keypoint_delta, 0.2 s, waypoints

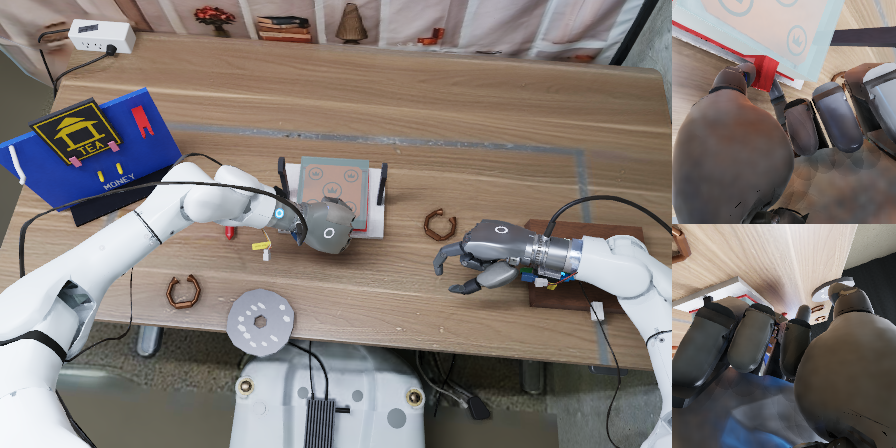R 201 902 272, -52 80 -31, 56 5 -83, 26, tips -60 -146 231, -57 -180 230, -28 -136 138, -7 -141 132, 7 -153 121. L -13 976 400, 6 82 58, 100 -1 -9, 14, tips -60 155 218, -61 180 218, -32 148 126, -15 158 120, 5 161 111. Camera 1036, 0 92 39, 100 0 0

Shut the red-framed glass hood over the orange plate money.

R546517504619548588605548571t501499500i500500500 L499504499492498503501497501t500500500i500499500
